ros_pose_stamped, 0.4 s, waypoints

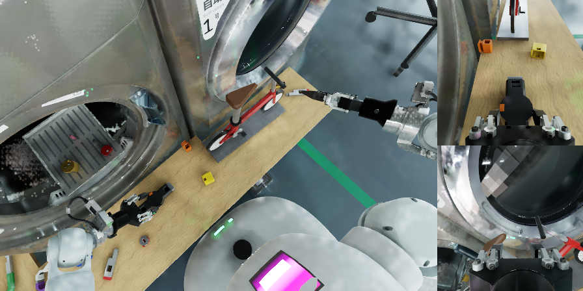R 302 -386 586, 89 30 -34, -5 -69 -73, 49. L 421 118 271, 2 -71 -71, -100 -2 0, 53. Camera 203 13 1180, 23 -20 -95, -66 -75 0
right_pose: {position: {x: 0.3015, y: -0.3857, z: 0.5864}, orientation: {x: -0.787, y: 0.225, z: -0.473, w: 0.325}}
right_gripper: {position: 0.0491}
left_pose: {position: {x: 0.4209, y: 0.1177, z: 0.2707}, orientation: {x: 0.661, y: -0.645, z: 0.275, w: 0.267}}
left_gripper: {position: 0.0533}

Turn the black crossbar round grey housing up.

right_pose: {position: {x: 0.3032, y: -0.3516, z: 0.5632}, orientation: {x: -0.786, y: 0.237, z: -0.446, w: 0.358}}
right_gripper: {position: 0.0485}
left_pose: {position: {x: 0.4192, y: 0.1142, z: 0.2983}, orientation: {x: 0.677, y: -0.620, z: 0.275, w: 0.287}}
left_gripper: {position: 0.0374}
